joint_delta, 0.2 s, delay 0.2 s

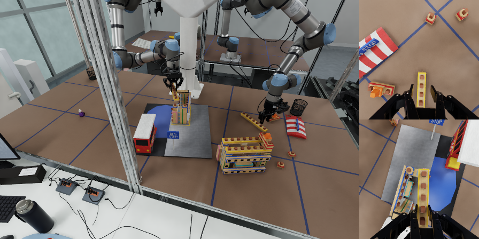R joints 28 -36 100 -113 109 42, 389 6 209, -1 2 -100, 45 -90 -2, 32. L joints -53 -76 -103 -123 -125 -95, 375 629 68, 0 0 -100, 71 -70 0, 54. Camera 1442 365 842, -75 -23 -62, -29 96 0

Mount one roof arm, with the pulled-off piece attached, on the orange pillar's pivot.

R490514464523492663468 L500500500500500500499
